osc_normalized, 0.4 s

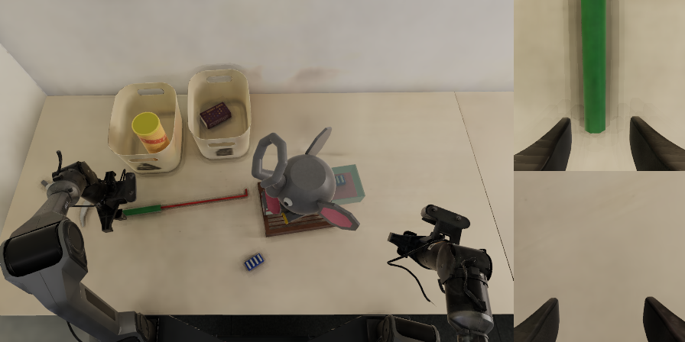R 177 -344 161, 30 -14 -94, -40 -92 0, 57. L 310 391 48, 0 -8 -100, -99 -15 1, 40. Camera 21 8 915, 42 1 -91, 0 -100 -1

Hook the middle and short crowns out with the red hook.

[0.000, 0.000, 0.000, 0.000, 0.000, 0.000, -0.19, 0.008, 0.002, -0.077, 0.001, -0.008, -0.003, 0.17]
